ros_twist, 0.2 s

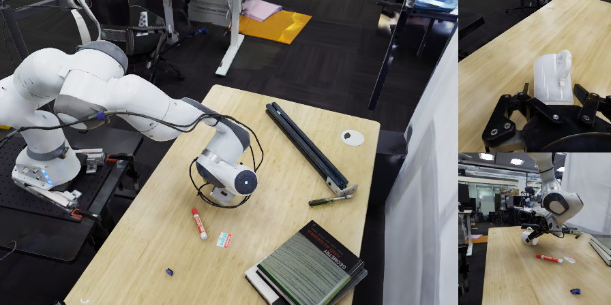R 531 146 30, -36 65 -67, 88 48 -1, 88. Camera 756 -743 1061, -15 69 -71, 98 21 0

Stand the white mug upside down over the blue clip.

twist: {linear: {x: 0.005, y: 0.003, z: -0.004}, angular: {x: 0.03, y: 0.01, z: -0.02}}
gripper: {position: 0.084}
